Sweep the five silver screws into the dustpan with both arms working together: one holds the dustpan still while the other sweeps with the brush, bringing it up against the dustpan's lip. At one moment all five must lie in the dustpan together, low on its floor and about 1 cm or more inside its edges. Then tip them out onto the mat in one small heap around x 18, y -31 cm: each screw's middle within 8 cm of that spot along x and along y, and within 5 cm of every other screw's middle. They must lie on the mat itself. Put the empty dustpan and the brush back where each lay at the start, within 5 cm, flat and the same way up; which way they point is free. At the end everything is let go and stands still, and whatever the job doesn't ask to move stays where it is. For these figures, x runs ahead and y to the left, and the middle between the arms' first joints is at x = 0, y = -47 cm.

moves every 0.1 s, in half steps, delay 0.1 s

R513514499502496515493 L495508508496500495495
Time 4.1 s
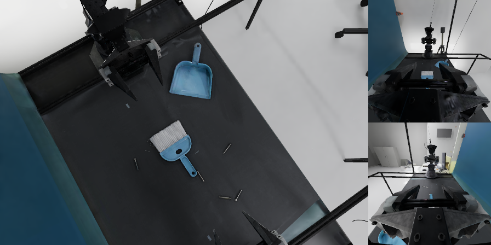C580 R475624294555503417417497445068 L519622222448501585585498552067

R524528496503490533493 L491516518491500492495
R534536496505486541500 L487520525486500489500
R538528496504484543500 L487514527489500488500
R537526498501482543500 L487510527489502488500
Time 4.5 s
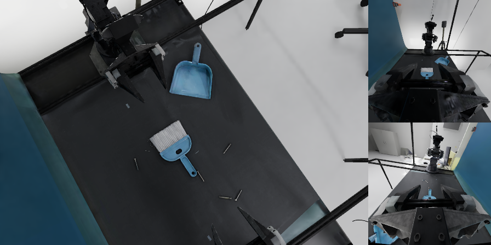C580 R478631294558516420422483440062 L518626224448510585585497553063

R536526499499482542500 L489510528489502488500
R535526501500480540500 L487512527488502490500
R534524503500480540500 L485512526489500491500
R532524506501478539500 L485512526489500491500
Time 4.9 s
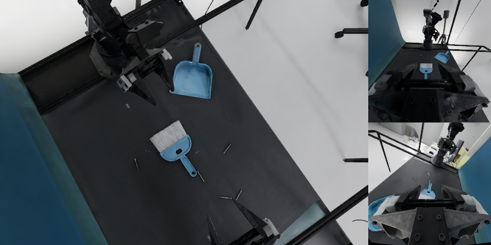C580 R484638294560534427437464432062 L516631228449521584585495553063

R530524505500476538500 L487512527490500489500
R529524507502476534500 L487512527490500489500
R530522509503476533500 L488514526489500488500
R530520512505474529500 L488514526489500488500
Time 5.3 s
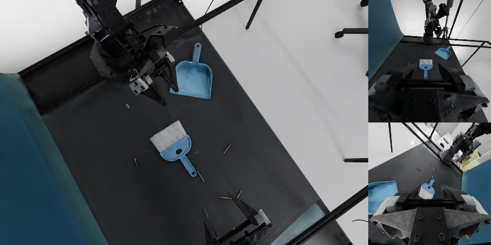C580 R488644296558549435460449424062 L513636231451532581584493554063

R531524515504474531500 L489514524490500489500
R531524518507474530500 L489512524492502490500
R533524523507472530500 L491514525490502489500
R532524525508470529500 L491514525490502489500
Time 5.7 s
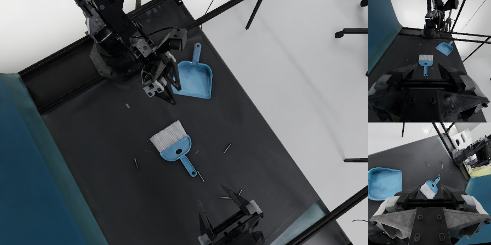C580 R492651300556564447485445418062 L511641234453542577583491556063

R530522527509468527500 L491514525491502487500
R530522531509468527500 L491514525491502487500
R530520531508468524500 L490516522491500487500
R529518536509466523500 L490516522494498487500
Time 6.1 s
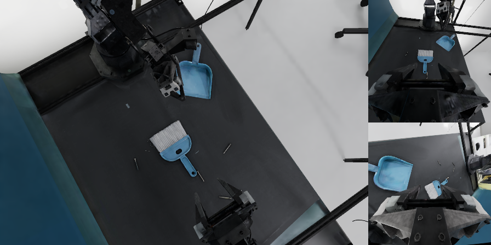C580 R496658305551577462513450415062 L510647237457553573583490556063

R528516537509464523500 L487516520493498488500
R527516539510464521500 L485516519492498490500
R526514541509464520500 L486514517491498492500
R525510542510464518500 L488516519489498491500
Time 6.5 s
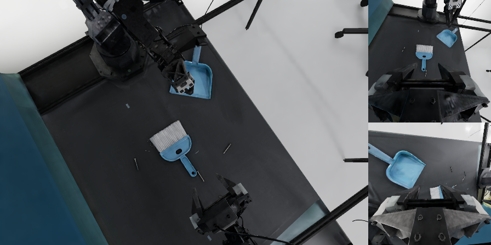C580 R500664312544587478540459418062 L509653240461561569581488557063

R525508542511462516500 L488518519489498491500
R521500545512460515500 L486518517490500494500
R520494546514462516500 L486520515489500495500
R519494548515462514500 L485518512488502497500
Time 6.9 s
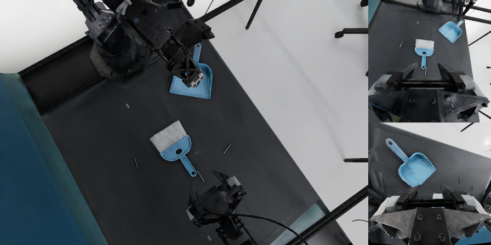C580 R502667320535593494564472428062 L508659242465570563580488559063

R521498549513460513500 L482516513487502499500
R516502549514460511500 L482516510487502499500
R516502549515460510500 L482518510487502499500
R515502550515458510500 L483518508487502499500
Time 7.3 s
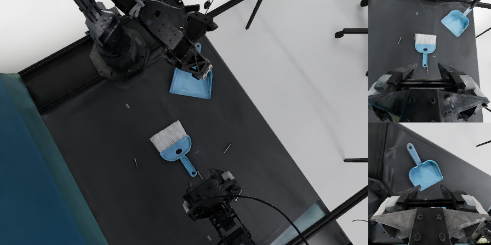C580 R504670329524596510582485445062 L507665243468577555581492558063

R514504552516460508500 L483518508487500499500
R513496535511474505500 L486506507493500500500
R509496530512478503500 L486502507494500501500
R509496530511476502500 L486502507494500501500
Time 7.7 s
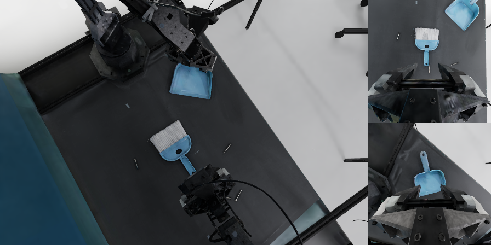C580 R505672336515596522593494463062 L505671243471582548582495558063

R507498533511474502500 L486504507494500501500
R509494523507484500500 L488496507
R509492520507488500500 L488494507499500502500
R510492518508486498500 L490494505499498502500
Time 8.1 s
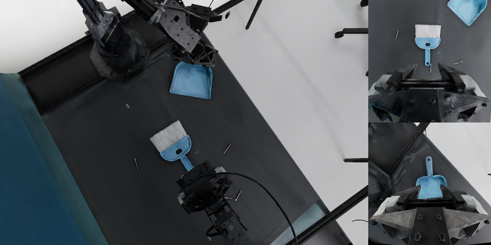C580 R505673340509595528597499475062 L504674243471585544582498557063

R509492520508484498500 L488494507499498502500
R507492519508486498500 L488494507497500501500
R508492522507486500500 L488494507
R507492519507488500500 L490494505499500502500
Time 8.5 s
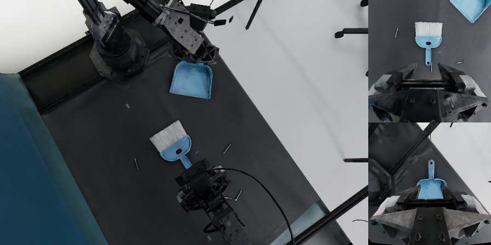C580 R505674343505594533599501483062 L504676243472587541582499557063

R509490513506492499500 L488488507
R507488507502496497500 L490484508
R508488505 L493482507
R507488504 L493482507
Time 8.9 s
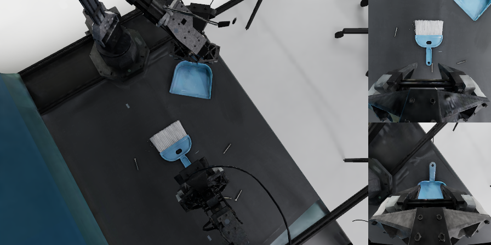C580 R505675345502594535599503487062 L503677242473588540582500557063

R507486504 L493482507
R507486504 L493482507
R508488503 L494484506
R504490500 L495486504
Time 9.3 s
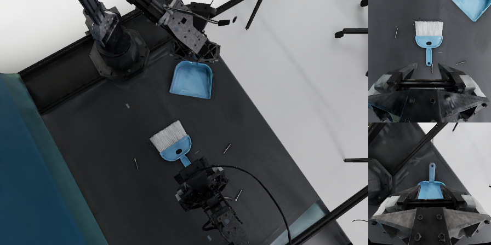C580 R506674345503593536599502487062 L503677243472587540583500556063

R502494501 L498488503
L499492502
L499494502
hold
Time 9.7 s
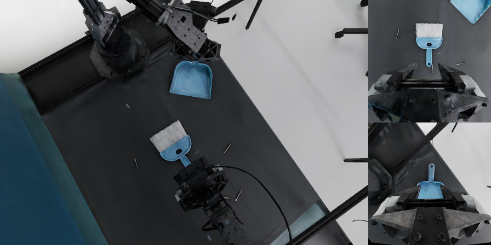C580 R506673345504593536599501487062 L502675243472587541582500557063

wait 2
R506524516500502500500 L493526515
R512546529500506500500 L488550530
R510562540501508503500 L485568538
R503566535502508504500 L489570536
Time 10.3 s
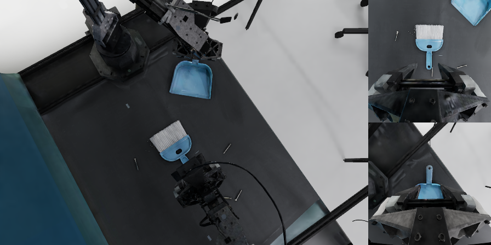C580 R509677348506594535599499487062 L500679246471586542582500558063

R498562529502506504500 L493564529
R494554520501506506500 L497556524498500499500
R491536513501504506500 L502536515
R489532510 L506530513
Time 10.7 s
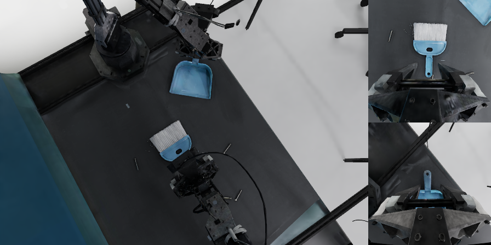C580 R510685353507593535599499484062 L497688250470586541581500559063

R487532509 L506532513
R487532509 L505532510
R487530509 L506530509
R487524506 L507522507
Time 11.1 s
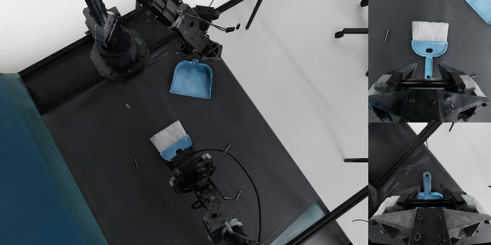C580 R511688354507593535599499483062 L497692252470586541581500559063

R487522506 L507520507
R487524506 L507522507
R487526506 L507524507
R486524507 L508526505
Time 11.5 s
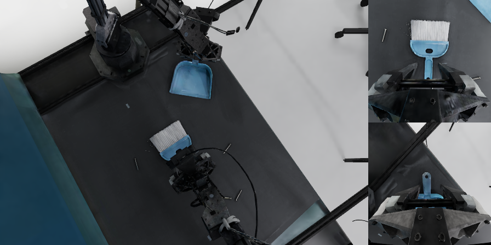C580 R511691354507593535599499483062 L496695252470586541581500559063

R485518505 L508518505
R485514505 L509514504
R483512504 L509508504
R485512502 L511510502
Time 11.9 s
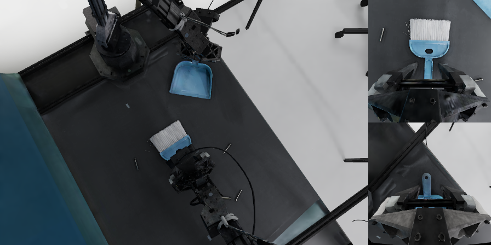C580 R511692355507593535599499483062 L496696253470586541581500559063

R485510502 L509506501
R485510502 L506504502
R487508501 L506504499
R494504498 L506504499
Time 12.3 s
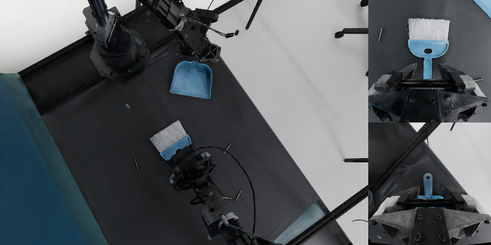C580 R510693355506593536599501483062 L497697253471586541581500558063

R496504500 L504504498
L506504499
L503502499
L503504499
L504504498
L504506498
hold
R500500500500500500460 L503502499500502500460
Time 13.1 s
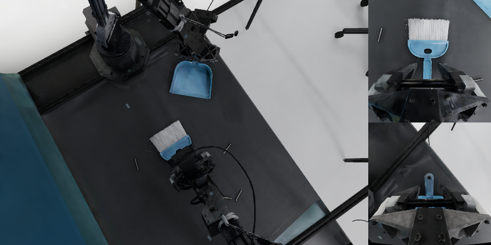C580 R509694355505593536599501483062 L497697253471586541581500558063

R500498500500500500460 L503500499500502500460
R501498498500500500460 L500500496498500499460
R500498500500500500471 L500502496498498499470
R501498498500500500476 L500502496498500499477
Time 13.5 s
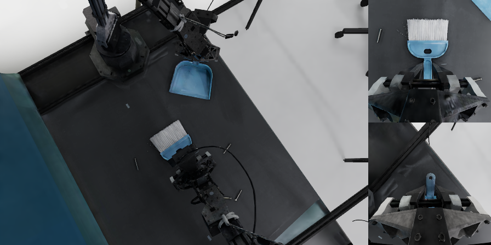C580 R509694355505593536599501483024 L497697254471586542582500558024

R500500500500500500476 L500500496498500499477
R494492491501512498476 L521484482497496498477
R483484482501522498490 L543468470493492496490
R478478474501532498490 L557452463492492495490
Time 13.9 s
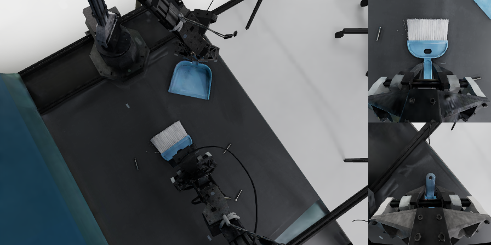C580 R508693354506593536598501481024 L499696252471587540581500559024

R478476474501534498490 L561446461493492496490
R478478474501534498490 L558446458495490497490
R477480476501532498490 L559450457495490497490
R486486484501522498490 L537466469496494500490
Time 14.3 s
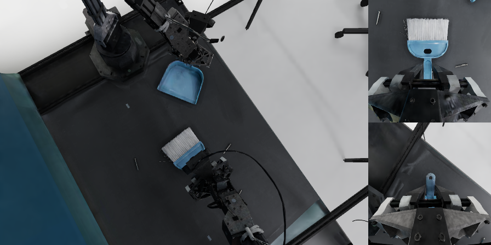C580 R504690350513593534593501462024 L511689246473590533577499564024

R485488483503522499490 L538470470497494498490
R481488481503526499490 L546472461493490496490
R478484474501532498490 L559466457493488496490
R478486474501534498490 L565468454492490495490
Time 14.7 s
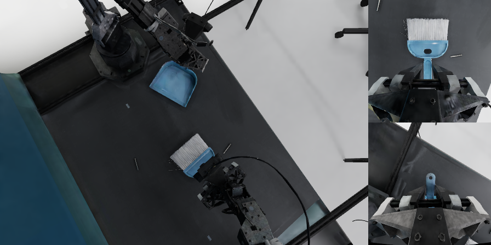C580 R501687346518593533586501449024 L520685241474592528574500568024

R478488474501534498490 L565472454493490493490
R477490473503534499490 L565476451493488493490
R486494481501522498490 L540484467495492497490
R486494484501522498490 L540486467495492497490
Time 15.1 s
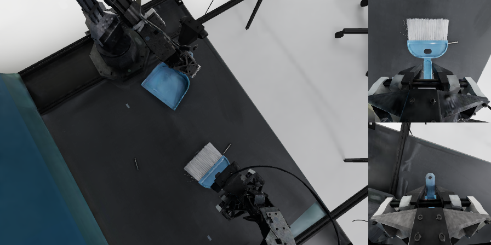C580 R497685342525592529575500434015 L532681234477595523570500572024

R481494481502528501493 L549486460494488494490
R477494476503532499500 L564484453493488493490
R486496481503522499500 L543490466494494494490
R485498483501522498500 L542492465494492494490
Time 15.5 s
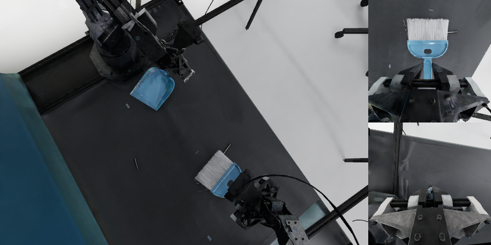C580 R494684338529592526565500424000 L542678228479596519566500576024

R480498483502526501500 L548492459493488493490
R478498474503534499500 L564492453491488492490
R483500482502524501500 L543496466493494496490
R482502484502524501500 L542498465493492496490
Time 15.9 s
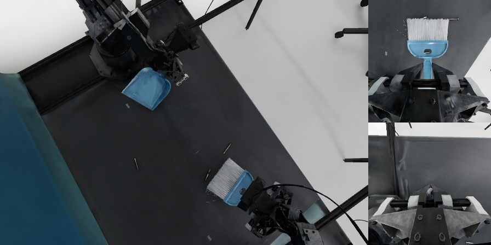C580 R491683335534592521554500416000 L551677222483597514561499579024

R480502480502528501500 L548498459494488494490
R476500475503534499500 L564496453493488493490
R482502484503524499500 L543498466493494496490
R482502484503524499500 L540500464493494496490
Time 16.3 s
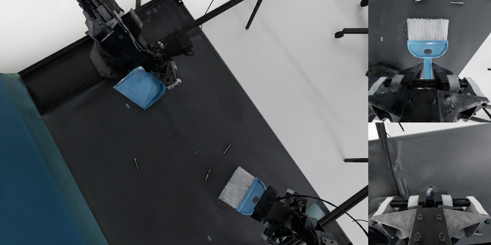C580 R488682332537592516541499409000 L561676217486598511556499583024

R479502482504528500500 L548500459493488493490
R474502474504534500500 L564500453492488490490
R483502482503524499500 L542502465494494494490
R483502482503524499500 L540504464493494496490
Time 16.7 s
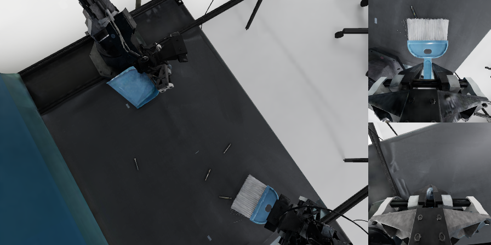C580 R484682328540591511527499404000 L571676211490599507552499585024

R481502481503528499500 L548506459492488495490
R475502477503534499500 L564506453491488492490
R482502484503524499500 L540506467493494496490
R478502479503528499500 L512504481
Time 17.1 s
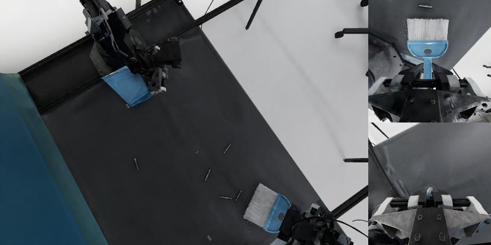C580 R481681325542591505513499401000 L581676205495600504547499588024

R471500472503538499500 L494504491
R464500463503548499500 L490504494
R463500462503550499500 L492504495
R462498464503548499500 L492504495
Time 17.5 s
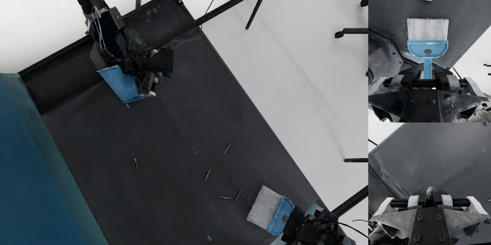C580 R476680320543590495491500400000 L582676204496600504547499588024

R460498462501548498500 L494502498
R473502476501532498500 L496502500
R476504478502528501500 L496502500
R478502479503528499500
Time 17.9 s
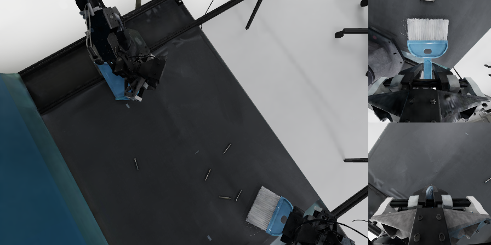C580 R471680314542590485467499406000 L582676203495600503547500589024

R477500476503530499500
R483502482503522499500
R486502484500518500500
R486502484500518500500
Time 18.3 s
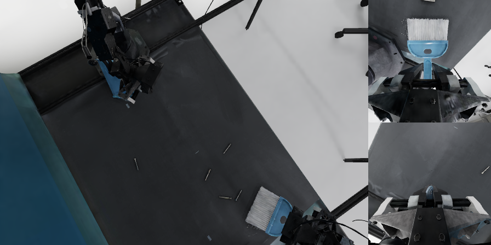C580 R468679311540590480454500411000 L581676203495600503546500589024

R485502486500518500500
R485502486502518501500
R485502486502518501500
R485502486503518499500
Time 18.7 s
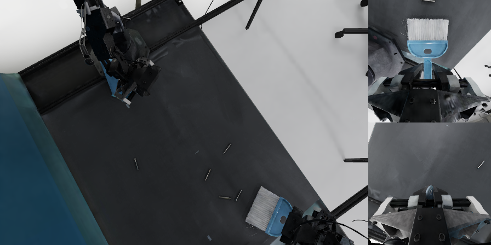C580 R465679309538589476446500416000 L581676203495600503546500589024

R490502489501512498500
R495502492501508498500
R498504496
R499504497
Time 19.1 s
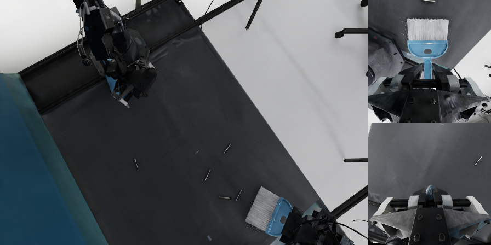C580 R464679308537589474442500419000 L581676203495600503546500589024

R499504497
R499504497
hold
hold
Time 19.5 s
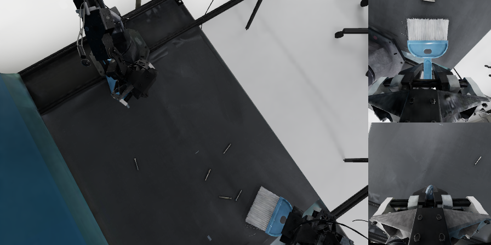C580 R464679307537589473441500419000 L581676203495600503546500589024

R485500486500518500500
R472498473500534500500
R464496463498544499500
R461496461497544501500
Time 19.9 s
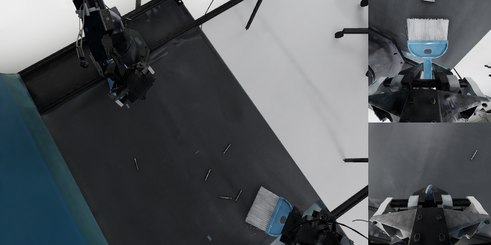C580 R461679305533589469430501428000 L581676203495600503546500589024

R462494459497544501500
R463494457496544500500
R464492456494542501500
R463492455496544500500
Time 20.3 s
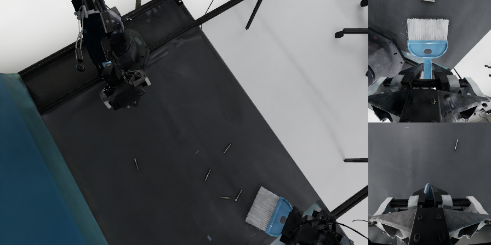C580 R454679299523589461413501451000 L581676203495600503546500589024

R464492456496544500500
R465492454496548500500
R469492456497548498500
R469492456495546497500
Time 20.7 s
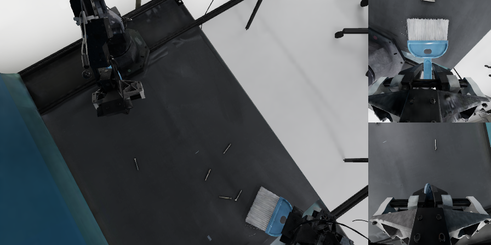C580 R447679292510588454403499477000 L581676203495600503546500589024

R470494457495546497500
R469494456495548497500
R473492454494548498500
R471492453494546498500
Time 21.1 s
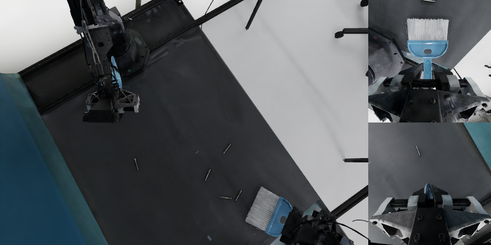C580 R440679286496588453400499506001 L581676203495600503546500589024

R475488451492544497499
R474486448489546498499
R473484445489546498499
R475482443489544498499
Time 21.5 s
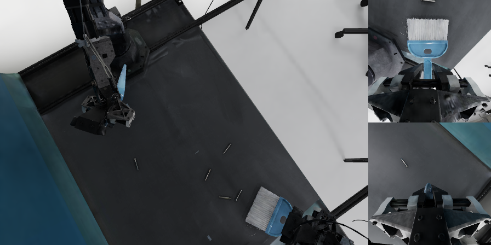C580 R433681281481588456406497535001 L581676203495600503546500589024

R476480442488544500499
R473480442488544500499
R470480443490544501500
R468480442490546501500
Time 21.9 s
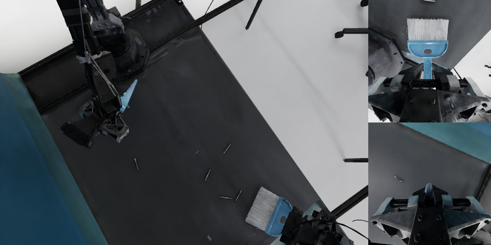C580 R427681275469587462420497560000 L581676203495600503546500589024

R470480440489546502500
R470480440489546502500
R470480440489544502500
R467480441487546501499
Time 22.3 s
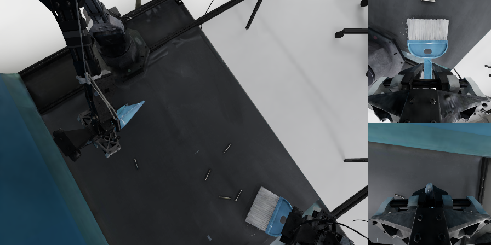C580 R421681268458586473440496580001 L581676203495600503546500589024

R464482441486548503499
R464482441486548503499
R466482445489544502499
R469482449489540502498
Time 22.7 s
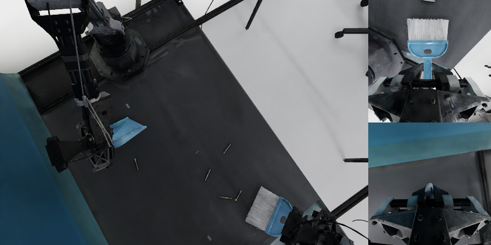C580 R415682262450585485464495593002 L581676203495600503546500589024

R474480455489534502498
R485480464489520502498
R487478468486516503497
R487478468486516503497
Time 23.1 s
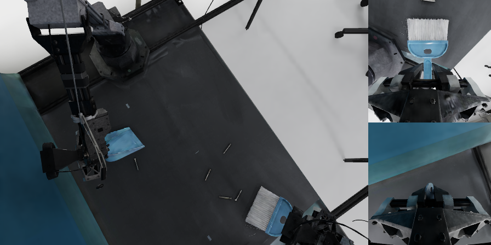C580 R412683258447585494480494598003 L581676203495600503546500589024

R485478464486520503497
R484478466486520503497
R486478467486518503497
R486478467486518503497
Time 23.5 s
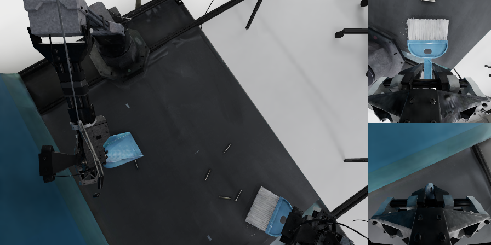C580 R410683256446584499488494599004 L581676203495600503546500589024

R488478471486514503497
R492476476487510501496
R493474477487506501496
R495474478487506501496
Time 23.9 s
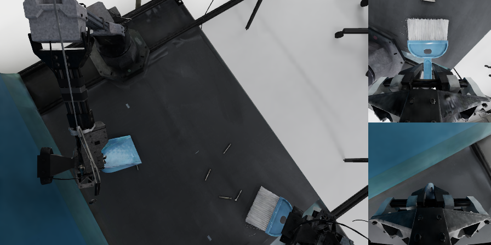C580 R409684255446584501494494600004 L581676203495600503546500589024

R497474479486504503496
R497474482489502502496
R497474482489502502497
R497474482489502502497
R497474482489502502497
R497476482489502502497
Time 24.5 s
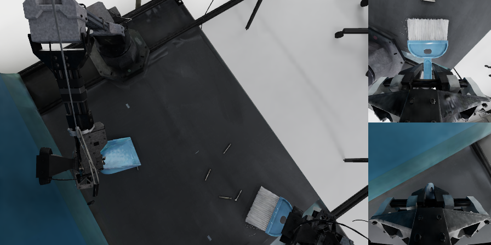C580 R409684254446584501495495600004 L581676203495600502546500589024

R496476483489502502497
R498478485491502503497
R498478485491500503497
R491482506502502501497
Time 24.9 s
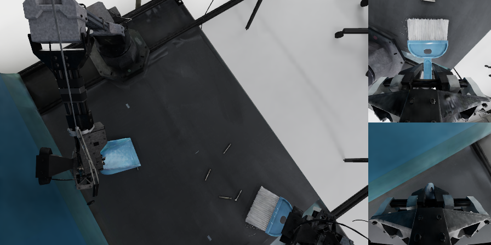C580 R409683254446584501496496600004 L581676203495600502546500589024

R484488528513504499497
R480494546521504497497
R480498556528502497497
R480504561530502498498
